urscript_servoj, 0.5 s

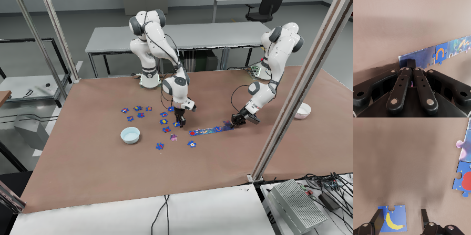R joints -2 30 19 -124 -17 150 -76, 524 -344 20, -2 1 -100, 96 28 -1, 57. L joints -20 56 -22 -87 -29 157 -6, 588 7 16, 1 -57 -82, 1 -82 57, 0. Camera 1492 -486 987, -73 9 -68, 12 99 0
servoj([-0.0343, 0.5217, 0.3401, -2.1577, -0.3049, 2.6163, -1.3186]) # right
rq_move(88) # right
servoj([-0.3533, 0.9742, -0.3810, -1.5188, -0.5022, 2.7367, -0.1039]) # left
rq_move(255) # left

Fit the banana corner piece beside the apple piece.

servoj([-0.0606, 0.4654, 0.3420, -2.2466, -0.3226, 2.6649, -1.3464]) # right
rq_move(89) # right
servoj([-0.3551, 0.9874, -0.3811, -1.5086, -0.5020, 2.7375, -0.1028]) # left
